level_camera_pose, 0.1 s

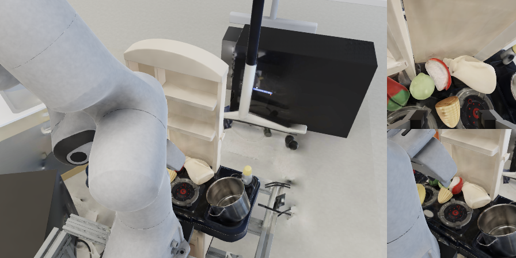R -78 658 558, 46 87 15, 75 -30 -59, 48. Camera 732, 0 70 72, 100 0 0
R480664390546587515575470441048

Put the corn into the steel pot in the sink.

R481665389545588514576470442048
